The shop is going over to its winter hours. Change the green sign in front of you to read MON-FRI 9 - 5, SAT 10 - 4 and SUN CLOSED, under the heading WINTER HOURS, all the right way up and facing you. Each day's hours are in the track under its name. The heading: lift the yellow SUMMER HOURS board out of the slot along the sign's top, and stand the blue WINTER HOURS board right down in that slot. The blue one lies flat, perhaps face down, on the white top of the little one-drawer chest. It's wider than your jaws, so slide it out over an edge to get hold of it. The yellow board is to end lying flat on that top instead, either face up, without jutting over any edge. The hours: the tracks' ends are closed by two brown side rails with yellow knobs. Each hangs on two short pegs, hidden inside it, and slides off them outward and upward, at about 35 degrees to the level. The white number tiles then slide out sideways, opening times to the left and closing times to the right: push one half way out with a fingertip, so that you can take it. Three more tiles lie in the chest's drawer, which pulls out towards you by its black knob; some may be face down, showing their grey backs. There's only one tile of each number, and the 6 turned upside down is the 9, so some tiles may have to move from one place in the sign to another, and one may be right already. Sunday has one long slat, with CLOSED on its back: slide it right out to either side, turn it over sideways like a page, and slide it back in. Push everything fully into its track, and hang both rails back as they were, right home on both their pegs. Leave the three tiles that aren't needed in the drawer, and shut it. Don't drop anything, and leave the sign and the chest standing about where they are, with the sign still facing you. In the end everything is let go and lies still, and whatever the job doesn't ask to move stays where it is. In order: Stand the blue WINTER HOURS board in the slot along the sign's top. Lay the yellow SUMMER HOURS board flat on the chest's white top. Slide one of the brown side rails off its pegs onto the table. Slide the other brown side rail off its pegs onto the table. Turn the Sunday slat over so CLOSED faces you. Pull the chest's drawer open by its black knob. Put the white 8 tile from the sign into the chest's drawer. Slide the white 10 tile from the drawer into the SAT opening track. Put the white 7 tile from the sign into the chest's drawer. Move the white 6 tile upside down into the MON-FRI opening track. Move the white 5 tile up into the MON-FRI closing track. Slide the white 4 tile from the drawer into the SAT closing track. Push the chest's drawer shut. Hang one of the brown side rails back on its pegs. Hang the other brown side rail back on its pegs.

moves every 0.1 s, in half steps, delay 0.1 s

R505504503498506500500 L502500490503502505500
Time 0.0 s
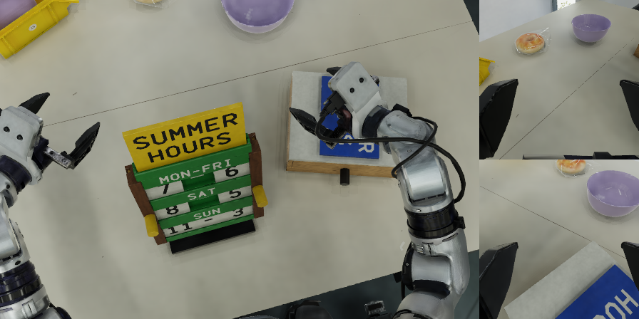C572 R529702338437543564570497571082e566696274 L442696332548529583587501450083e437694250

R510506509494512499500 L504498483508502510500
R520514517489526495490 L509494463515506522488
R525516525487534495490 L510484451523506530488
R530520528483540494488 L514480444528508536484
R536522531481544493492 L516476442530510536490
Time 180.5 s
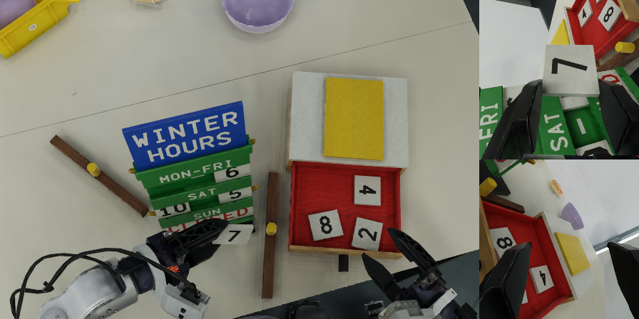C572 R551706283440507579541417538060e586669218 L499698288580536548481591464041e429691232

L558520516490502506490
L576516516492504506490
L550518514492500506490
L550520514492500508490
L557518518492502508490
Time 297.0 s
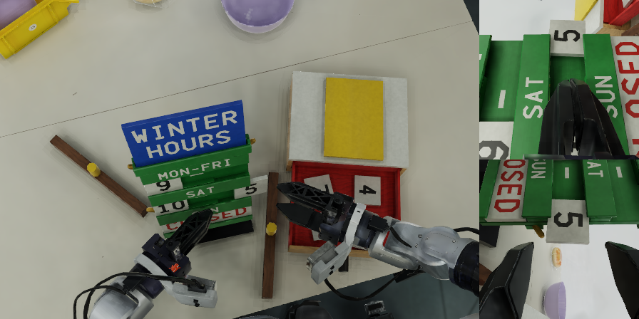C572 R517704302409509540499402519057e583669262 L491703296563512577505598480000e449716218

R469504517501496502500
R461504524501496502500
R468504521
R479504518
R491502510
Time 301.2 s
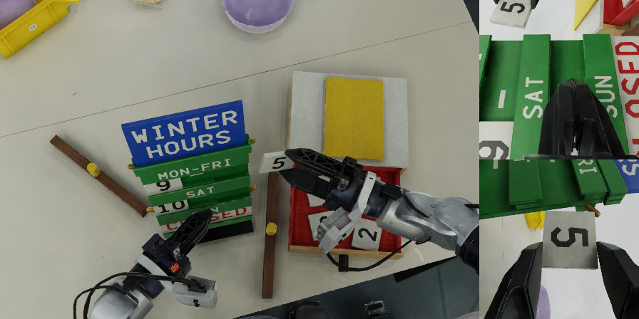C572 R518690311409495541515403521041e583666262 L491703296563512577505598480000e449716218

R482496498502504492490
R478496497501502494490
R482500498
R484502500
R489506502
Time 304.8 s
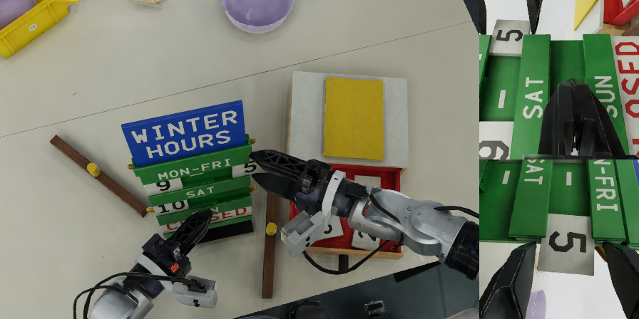C572 R508689309409512540495402517053e582664263 L491703296563512577505598480000e449716218

R513498489
R527496484500500502495
R534494479500500502495
R532498485497498503479
R528502494496496507481
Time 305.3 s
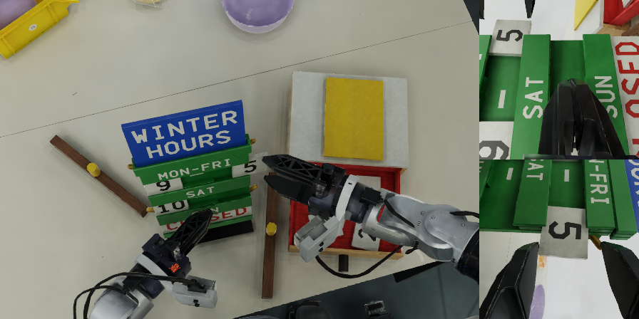C572 R513687306409511540496402517041e583661260 L491703296563512577505598480000e449716218

R524506504496496507472
R530508511497498505481
R517510514497498503484
R505512520497500503492
R491512520498500501490
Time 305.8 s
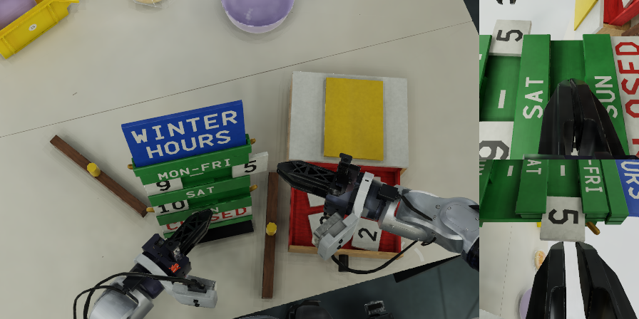C572 R516688308407506537501402518005e583661260 L491703296563512577505598480000e449716218

R485510519499502498494
R477506509
R473502502
R466500494
R467500492
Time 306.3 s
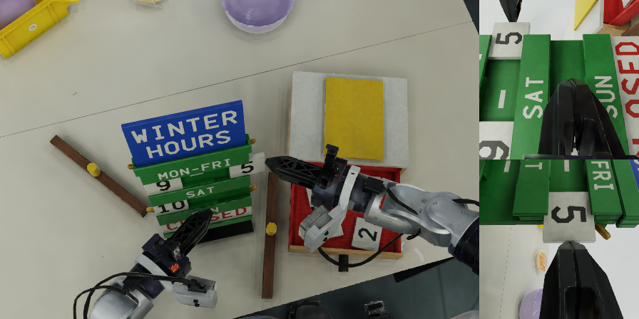C572 R511689310408508538499402518000e582665263 L491703296563512577505598480000e449716218

R473498493
R479498495
R488500497
R495500497
R503500497
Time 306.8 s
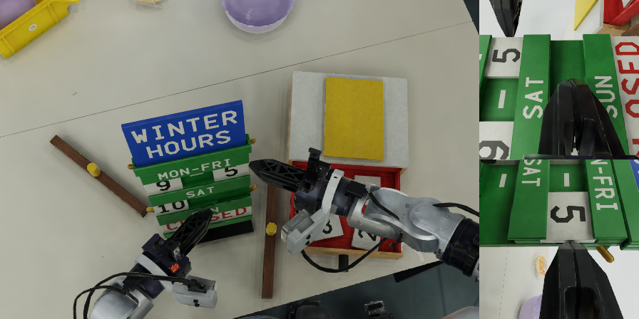C572 R508689309408508539499402518000e582666265 L491703296563512577505598480000e449716218

R508498494
R516498492
R522498493
R522498493
R520498495
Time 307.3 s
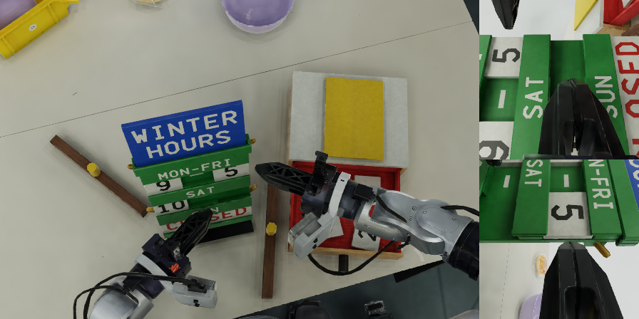C572 R510688307408508538499402518000e583664263 L491703296563512577505598480000e449716218

R519500496
R519502496
R519504496
R517504496
R511504498
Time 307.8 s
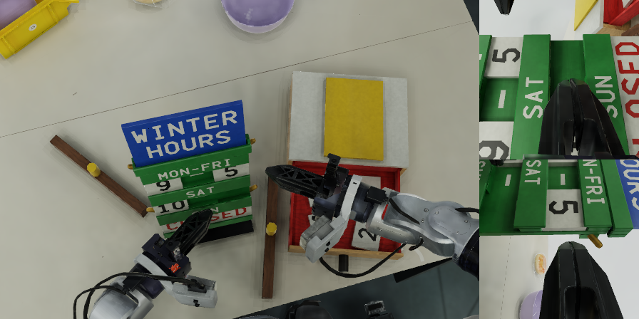C572 R514688307408507538500402518000e583662261 L491703296563512577505598480000e449716218

R506506499
R506506501
R506506501
R504506501
R504504501
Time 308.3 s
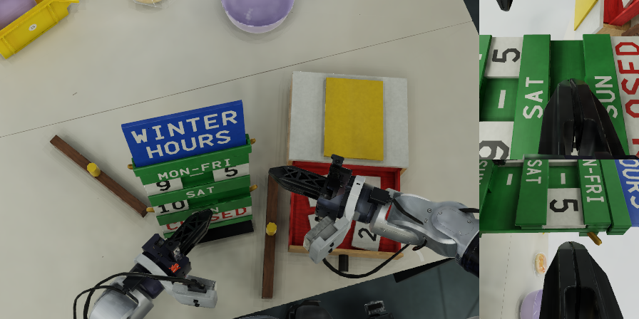C572 R514688306408507538500402519000e583661260 L491703296563512577505598480000e449716218

R502504500
hold
hold
hold
hold
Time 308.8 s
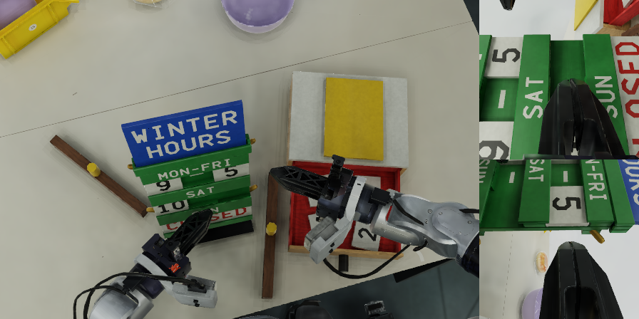C572 R514688307408508538500402519000e583661260 L491703296563512577505598480000e449715218

R506504501497504503514 L491496496495498497514
R512508503492508506506 L481494493489496495506
R521516505485518511506 L459484484478490489506
R529520507479526518500 L444478476471486483500
R534526506474532521509 L433472471468482480510
R535526509474534521507 L429470470466482479508
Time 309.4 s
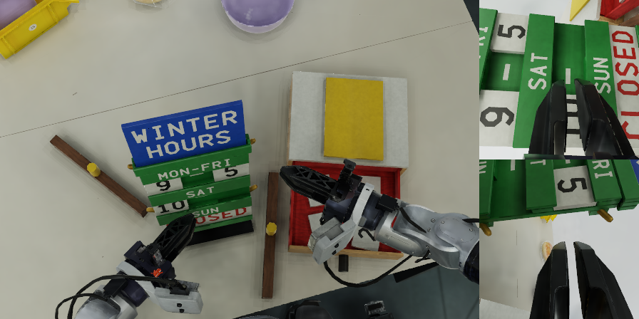C572 R520693307414505550511405528010e584661259 L482701293558520579515593465011e446714215

R535528509474534521510 L429476479464480479511
R537528509474532521507 L430484485462480476507
R537530507474532521511 L435498498462480476509
R538530505472532522507 L437508507462480478506
R538532505472534522510 L439522522460478478508
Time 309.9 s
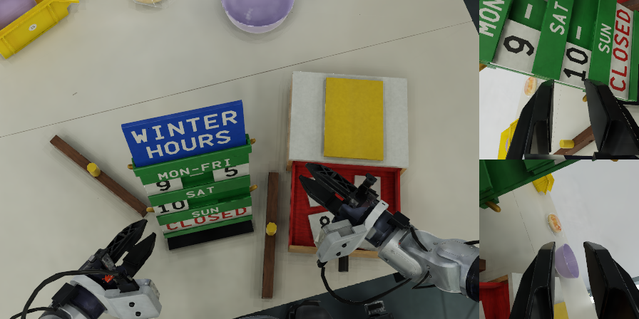C572 R528699308428504569532414539026e584661258 L468698290551533579534577446026e442710214

R538532505472532522507 L439534530458476477505
R538534505472532522508 L444544542458478477507
R540536506472532522505 L449552547458480477505
R538536505472532522507 L451556550458480477508
R540536506472532522505 L449558549458478479505
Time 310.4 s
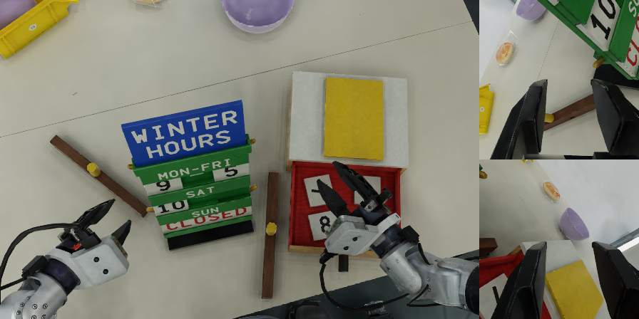C572 R536707308446510584555429544038e585663257 L458706298546547575554553434037e438707222

R542538504472534522507 L447556547458478479500
R542538504472534522505 L446554544458478479500
R542538504472534522507 L445550540458478477500
R540536504472532522505 L445546538458478479500
R536536503472532522507 L446544536460478480500
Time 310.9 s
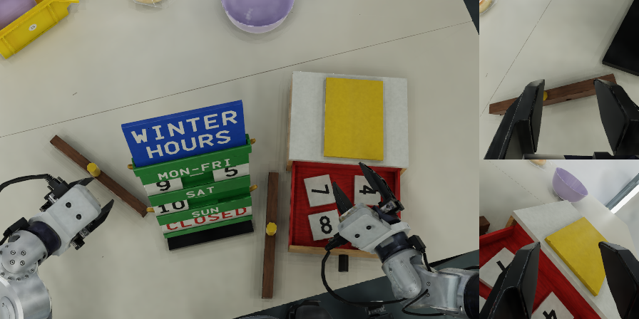C572 R544714309466520592575446539049e585666258 L448716308544561566569524432039e436703234

R533532502472532520505 L446542534462478480500
R521524499480522514500 L460532521473484485500
R517520496480522516500 L465526516476486488500
R515518496479522518500 L471520518480490491500
R511516497482520516500 L475512519483492492500
